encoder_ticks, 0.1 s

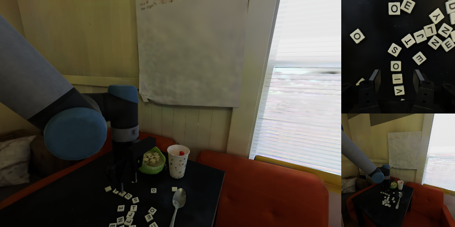R joints -205 -77 131 -143 -90 61, 443 -58 63, 0 0 -100, -100 -7 0, 46. Camera 203 -382 400, 79 55 -26, 58 -81 4
-282,1170,3535,418,1024,2742,46

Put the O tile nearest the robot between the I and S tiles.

-281,1101,3503,518,1024,2742,85
